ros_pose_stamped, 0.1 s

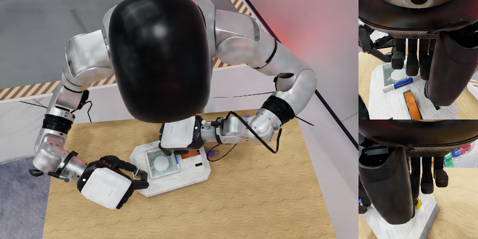R 169 -107 259, -40 43 -81, 68 73 5, 19, tips 4 95 210, -9 160 199, -14 78 131, -32 80 122, -51 87 115. L 91 18 256, -31 16 -94, 39 92 3, 5, tips -59 -108 196, -68 -152 184, -50 -79 119, -66 -79 108, -83 -84 96. Camera 295 -6 895, -39 5 -92, 13 99 0
right_pose: {position: {x: 0.1695, y: -0.1071, z: 0.2593}, orientation: {x: -0.342, y: -0.887, z: -0.136, w: 0.278}}
right_gripper: {position: 0.0185}
right_thumb: {thumb_x: 0.0042, thumb_y: 0.0952, thumb_z: 0.2098}
right_index: {index_x: -0.0094, index_y: 0.1602, index_z: 0.1988}
right_middle: {middle_x: -0.0143, middle_y: 0.0781, middle_z: 0.1308}
right_ring: {ring_x: -0.0318, ring_y: 0.0797, ring_z: 0.1222}
right_little: {little_x: -0.0514, little_y: 0.0873, little_z: 0.1153}
left_pose: {position: {x: 0.0913, y: 0.0177, z: 0.2558}, orientation: {x: -0.196, y: -0.964, z: -0.048, w: 0.171}}
left_gripper: {position: 0.0050}
left_thumb: {thumb_x: -0.0588, thumb_y: -0.1077, thumb_z: 0.1964}
left_index: {index_x: -0.0684, index_y: -0.1524, index_z: 0.1839}
left_middle: {middle_x: -0.0496, middle_y: -0.0791, middle_z: 0.1189}
left_ring: {ring_x: -0.0656, ring_y: -0.0786, ring_z: 0.1081}
left_little: {little_x: -0.0834, little_y: -0.0836, little_z: 0.0960}

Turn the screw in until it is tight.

right_pose: {position: {x: 0.1714, y: -0.1092, z: 0.2594}, orientation: {x: -0.420, y: -0.856, z: -0.152, w: 0.261}}
right_gripper: {position: 0.0000}
right_thumb: {thumb_x: 0.0042, thumb_y: 0.0951, thumb_z: 0.2098}
right_middle: {middle_x: -0.0142, middle_y: 0.0781, middle_z: 0.1307}
right_ring: {ring_x: -0.0317, ring_y: 0.0797, ring_z: 0.1219}
left_pose: {position: {x: 0.0895, y: 0.0245, z: 0.2506}, orientation: {x: -0.193, y: -0.963, z: -0.060, w: 0.178}}
left_gripper: {position: 0.0036}
left_thumb: {thumb_x: -0.0587, thumb_y: -0.1073, thumb_z: 0.1964}
left_index: {index_x: -0.0684, index_y: -0.1526, index_z: 0.1839}
left_ring: {ring_x: -0.0656, ring_y: -0.0786, ring_z: 0.1080}
left_little: {little_x: -0.0833, little_y: -0.0836, little_z: 0.0959}
